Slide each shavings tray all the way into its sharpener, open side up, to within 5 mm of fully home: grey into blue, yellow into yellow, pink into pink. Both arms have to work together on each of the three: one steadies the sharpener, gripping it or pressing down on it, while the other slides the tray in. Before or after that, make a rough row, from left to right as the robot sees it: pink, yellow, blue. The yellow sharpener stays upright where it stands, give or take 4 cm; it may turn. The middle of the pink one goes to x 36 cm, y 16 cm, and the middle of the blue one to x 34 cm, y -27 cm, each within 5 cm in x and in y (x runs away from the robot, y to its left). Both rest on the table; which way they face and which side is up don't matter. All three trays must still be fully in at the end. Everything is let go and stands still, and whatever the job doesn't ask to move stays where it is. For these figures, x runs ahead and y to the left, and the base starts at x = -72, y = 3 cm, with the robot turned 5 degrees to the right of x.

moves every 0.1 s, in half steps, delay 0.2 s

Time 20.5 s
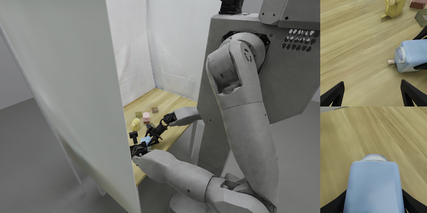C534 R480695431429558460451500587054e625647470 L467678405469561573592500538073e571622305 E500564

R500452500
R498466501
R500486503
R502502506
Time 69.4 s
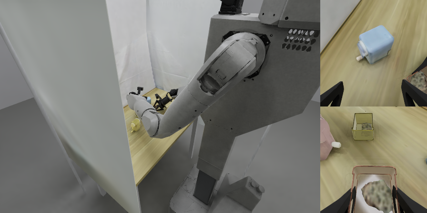C534 R490697532421557479474499597047e630637503 L465678535519561577597501475075e506629399 E500564

R504498502
R504500502
R504500502
hold
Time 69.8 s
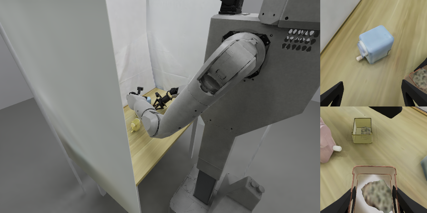C534 R490694532421557480475499597047e631637504 L465678535519561577597501475075e506629399 E500564

hold
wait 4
R499500498e502496509
R499502498e506486528
R500504497e508480537
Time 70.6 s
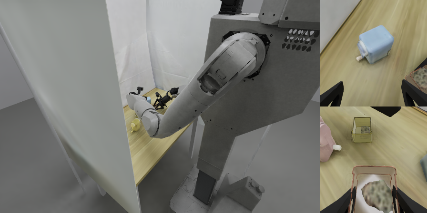C534 R490694532421557479475500597047e632636505 L465678535519561577597501475075e506629399 E500564

R500496507e504486525
R498494511
hold
R498502494
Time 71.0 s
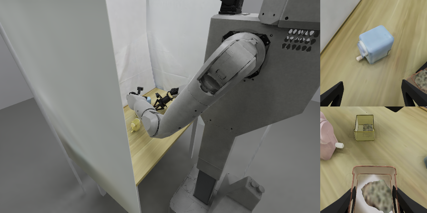C534 R491695533421558480475499597047e633635508 L465678535519561577597501475075e506629399 E500564

R498502494
hold
hold
hold
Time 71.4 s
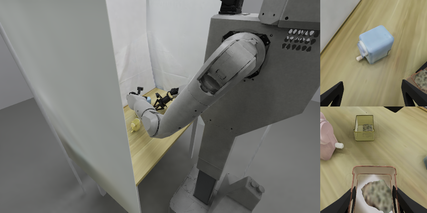C534 R491695532421558479474500597047e633635509 L465678535519561577597501475075e506629399 E500564

hold
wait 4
R503476478500494500490
R503454455498488501490
R502430433498482501490
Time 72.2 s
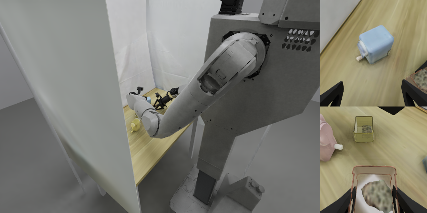C534 R490694531421558479474500597047e633634509 L465678535519561577597501475075e506629399 E500564

R505426421500478500490
R507444420500478500490
R507466427500480500490
R508482431502482499490
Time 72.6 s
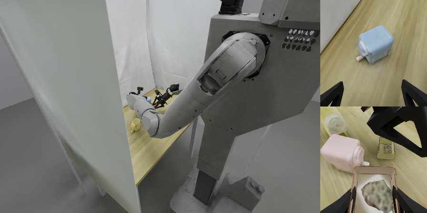C534 R490681518423556469462500593047e637633511 L465678535519561577597501475075e506629399 E500564

R506488428502482499490
R504490426500480500490
R503498425499480498490
R500496457500488500490
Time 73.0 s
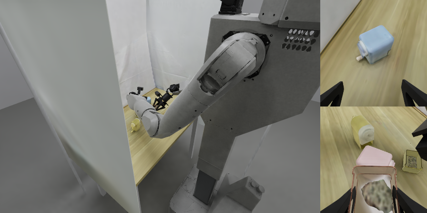C534 R492678501430557458448500586047e638632512 L465678535519561577597501475075e506629399 E500564

R499494458501488502490
R499496443501484502490
R502496420498480501490
R499494448498488501490
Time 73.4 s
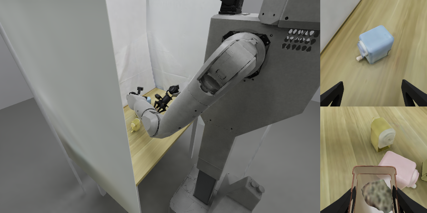C534 R493679492435558451440500580047e637632512 L465678535519561577597501475075e506629399 E500564

R497512457498490501490
R498530454501486502490
R500542447502486499490
R499554463499492498490
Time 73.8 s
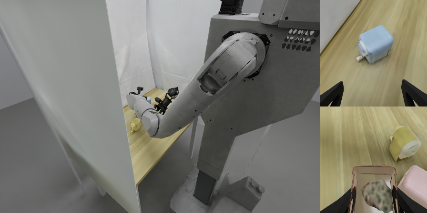C534 R494680482439557446433500575047e635633511 L465678535519561577597501475075e506629399 E500564

R496558488
R498560501
R499534498
R499526496
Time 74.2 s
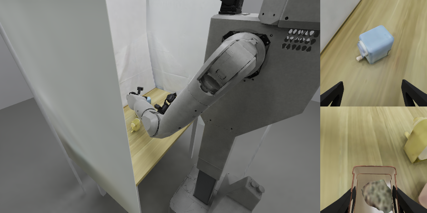C534 R494690476442557442429500571047e632635508 L465678535519561577597501475075e506629399 E500564

R498526497
R498530494
R499526496
R499518496
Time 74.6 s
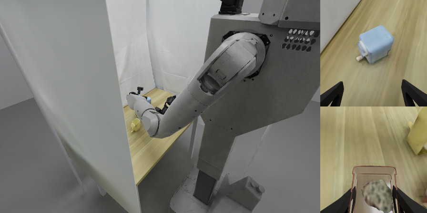C534 R494697477442557442430500571047e631636506 L465678535519561577597501475075e506629399 E500564

R498514497
R499516496
R499516496
R499516496
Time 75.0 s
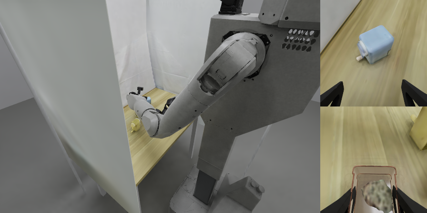C534 R494700477442557442430500571047e630636506 L465678535519561577597501475075e506629399 E500564

R498512497
R498506497
R498502497
R499504496
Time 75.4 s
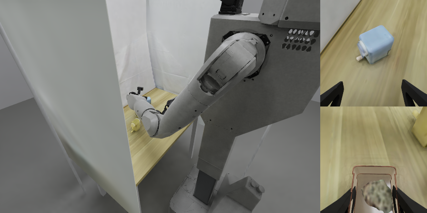C534 R494702477442557442429500571047e629637505 L465678535519561577597501475075e506629399 E500564

R500504497
R500504497
hold
hold
hold
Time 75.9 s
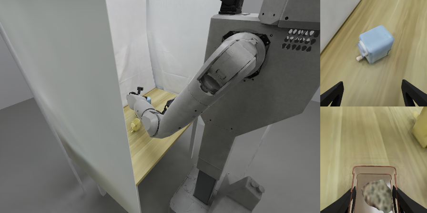C534 R494702476442557442429500571047e629637505 L465678535519561577597501475075e506629399 E500564

R502502499500500500525
R500500500500500500525
R500498500500500500517
hold
R510476510
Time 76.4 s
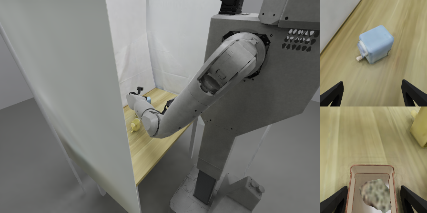C534 R493703477441557443430499571069e629637505 L465678535519561577597501475075e506629399 E500564

R520456520
R530442533500508503507
R537444555503516500507
R542456546502516499500
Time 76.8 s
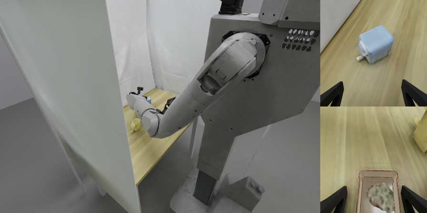C534 R495697477442557442430500571072e632636506 L465678535519561577597501475075e506629399 E500564

R546466541502522499500
R546470548502532499500
R538484527499522498500
R541490524499522498500
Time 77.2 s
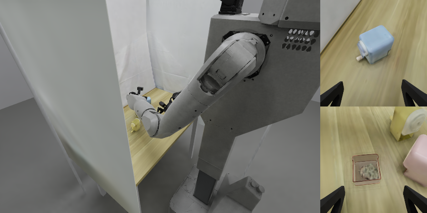C534 R502688488433558453442499581076e644633509 L465678535519561577597501475075e506629399 E500564

R543484543500532497500
R547468552502538499500
R556478548499536496500
R554482542498534497500 L528500511502492499500
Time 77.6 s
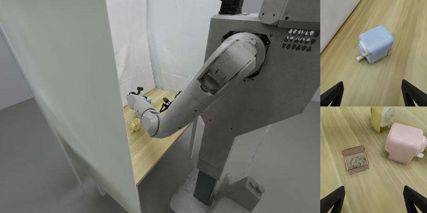C534 R510683498424559472464499593076e657631505 L465678535519561577597501475075e507630399 E500564

R549480538499534498500 L554498522502484499500
R533484523499522498500 L563504520500488497500
R526488515499516498500 L576510520501490494500
R523484520499518498500 L568506524500482497500
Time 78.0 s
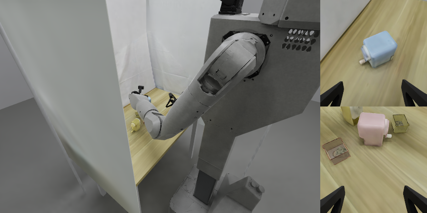C534 R518681507421560488484499599076e667629500 L468676537513560579598502482075e511632398 E500564

R524476535501522502500 L575502526502478499500
R515488514498514501500 L565504519500488497500
R508496497 L566504495502496496500
R501496494 L558502471
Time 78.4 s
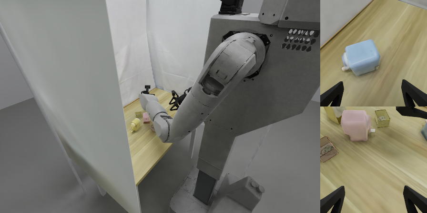C534 R523678513421561499497498600076e672629496 L481677542504559581600501495075e521637398 E500564

R497494500 L553504460501496502500
R497494500 L544516442500504500500
R497492502 L530516427499510498500
R498494501 L514512416500514500500
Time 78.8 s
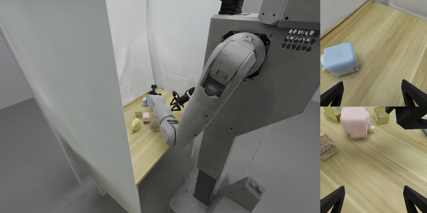C534 R524679512421562499499499600076e673629494 L493675539504557582600500496075e529641392 E500564

R498496501 L499508443500508503500
L499506443500510500500
L507500437502516499500
L507500424503520500500
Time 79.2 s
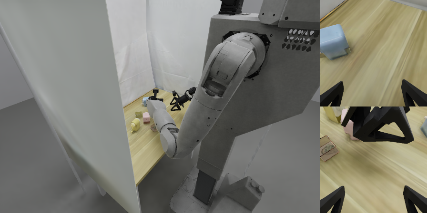C534 R524679512421562499499499600076e673629494 L496678526510557581599501488075e528642379 E500564

L495512441498510501500
L488514441497512500500
L490502437500520500500
L483498425501524502500
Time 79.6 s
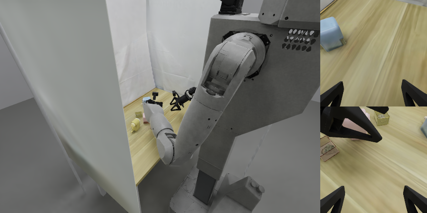C534 R524678512421562499499499600076e673629494 L496678514518556581597500477075e524641368 E500564

L475506444498512504500
L474506447498512501500
L481500442502518499500
L478498429500524500500
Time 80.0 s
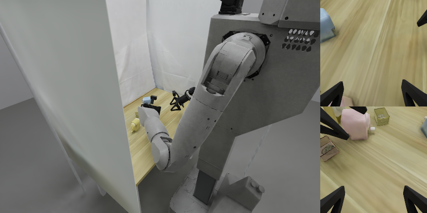C534 R524678512421562499499499600076e673629494 L494678502529556578594500465075e517638358 E500564

L472504446498514504500
L471502449500512503500
L481498442502518499500
L481500426499524498500
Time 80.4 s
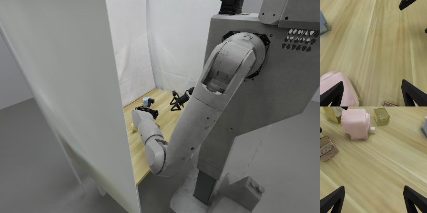C534 R524678512421562499499499600076e673629494 L490678490540555573588501452075e511633350 E500564

L474504447497514502500
L472502451500512503500
L479500443503518500500e485484477
L480502427500524500500
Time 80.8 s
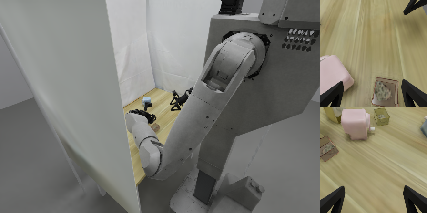C534 R524678512421562499499499600076e673629494 L488678479549555568581500442075e507630345 E500564

L476506448498512501500
L481524465497508500500
L490536477500508500500
L497538480500508500500
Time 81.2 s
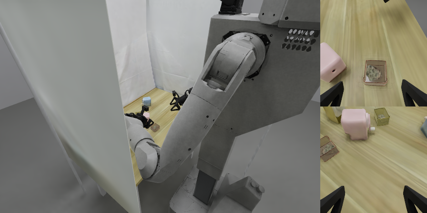C534 R524678512421562499499499600076e673629495 L484680468557555561573501432075e504627341 E500564

L499530486
L503524498
L508522507
L512520509
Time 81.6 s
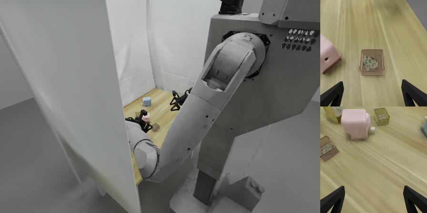C534 R524678512421562499499499600076e673629495 L483685465559554560571500430075e504627342 E500564

L510514510
L506512508
L505514506
L505516506
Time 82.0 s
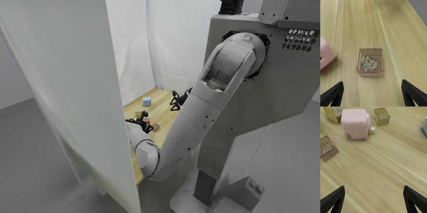C534 R524678512421562499499499600076e673629495 L485689466559554560571500429075e505628344 E500564

L505512506
L502504506
L501500504
hold
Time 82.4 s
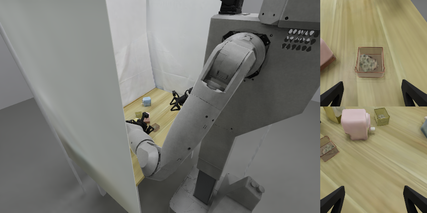C534 R524678512421562499499499600076e673629495 L486691467560554559571500429075e506629345 E500564

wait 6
L506518508500502500500
L511534514
L512528516
L512520516
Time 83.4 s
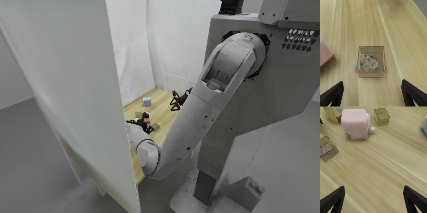C534 R524678512421562499499499600076e673629495 L486693467559555559570500429075e506629346 E500564

L507518512
L504518512
L507516510
L506510505
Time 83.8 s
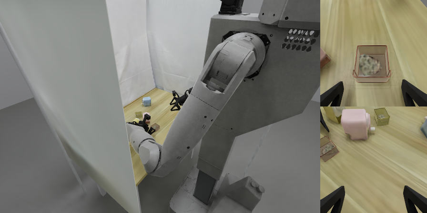C534 R524678512421562499499499600076e673629495 L488698470560554559570500429075e507631350 E500564

L505508506
L504510505
L506512505
L508512507
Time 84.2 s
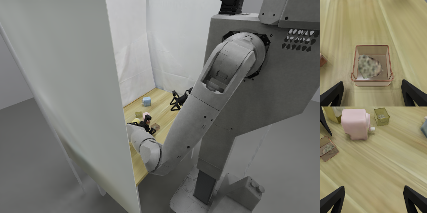C534 R524678512421562499499499600076e673629495 L489700471560554559570500429075e508632352 E500564

L504506505
hold
hold
hold
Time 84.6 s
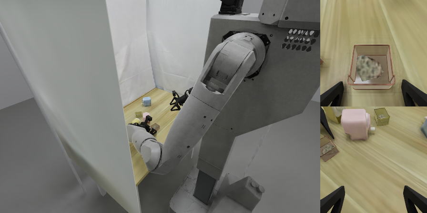C534 R524678512421562499499499600076e673629495 L490702472560554559570500429075e509633353 E500564

R469496496502498499500 L500498500
R440492490 L501496502
R441488492
R441486495500498500500 L500498500500502500467
R438496492 L502500499500502500467
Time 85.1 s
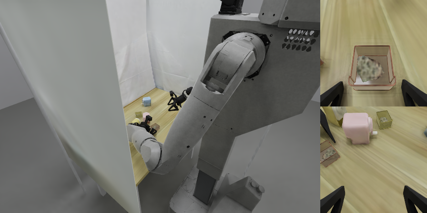C534 R517677510421562498498500600076e667631495 L490702473560554559570500428075e509633353 E500564

R427496490 L500498500500500500480
R446486496 L502500499500500500491
R448488492500496500500 L500502497499500498491
R442498489 L500502497499500498491
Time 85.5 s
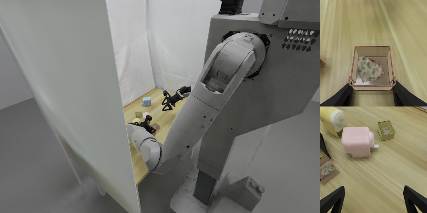C534 R504675508421562497497500600076e655636495 L490702473560554559570501428052e509633353 E500564

R427496493
R444484495
R446488488500490500500e448500527
R442500486502484496500e439492542
